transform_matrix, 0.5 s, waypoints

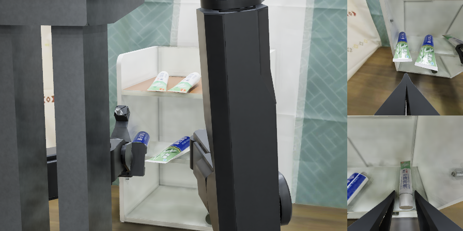R 497 -101 186, 94 0 -35, -1 -100 0, 41. L 363 87 184, 92 13 -36, 14 -99 1, 0. Camera -768 -379 532, 93 30 -20, 31 -95 0
right matrix: 0.345 -0.006 0.938 0.497 -0.007 -1.000 -0.004 -0.101 0.938 -0.005 -0.345 0.186; gripper: 0.041
left matrix: 0.353 0.145 0.924 0.363 0.060 -0.989 0.132 0.087 0.934 0.008 -0.358 0.184; gripper: 0.000

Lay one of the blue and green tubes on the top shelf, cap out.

right gripper: 0.042
left matrix: 0.406 -0.161 0.899 0.360 -0.066 -0.987 -0.147 0.053 0.911 0.001 -0.411 0.184; gripper: 0.073
